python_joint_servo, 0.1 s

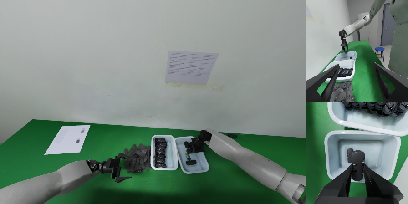R joints -29 -49 56 86 17 -18 66, 518 -258 147, -3 20 -98, 99 12 0, 30. L joints 31 67 -82 -95 52 -49 46, 360 176 282, 0 -100 2, -99 0 -13, 89. Torso joints -106. Base. Camera 155 60 942, 76 -1 -65, 0 -100 2
right.servo_j([-0.511, -0.854, 0.974, 1.499, 0.293, -0.320, 1.157])
right.gripper.move(0.030)
left.servo_j([0.548, 1.171, -1.428, -1.665, 0.899, -0.847, 0.804])
left.gripper.move(0.089)
torso.move(-0.106)
base.move(0.000, 0.000, 0.000)

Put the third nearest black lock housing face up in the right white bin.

right.servo_j([-0.526, -0.841, 0.997, 1.472, 0.331, -0.327, 1.157])
right.gripper.move(0.023)
left.servo_j([0.507, 1.177, -1.350, -1.659, 0.942, -0.803, 0.864])
left.gripper.move(0.090)
